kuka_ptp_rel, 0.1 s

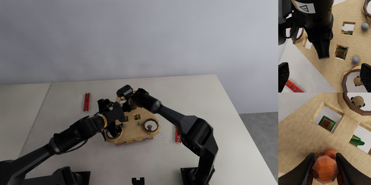R joints 46 109 -93 -6 54 11, 348 27 200, 37 29 -88, 61 -79 -1, 28. L joints -57 71 -65 25 55 7, 236 78 306, 62 -28 -73, -77 -37 -52, 99. Camera -96 -35 887, 62 0 -79, -3 -100 -3

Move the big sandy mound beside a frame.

R: PTP_REL {A1 0.02, A2 0.08, A3 0.01, A4 -0.05, A5 0.04, A6 0.00}
R: GRIP(0.0)
L: PTP_REL {A1 -0.75, A2 0.15, A3 -0.20, A4 -0.26, A5 0.78, A6 -0.55}
L: GRIP(98.7)
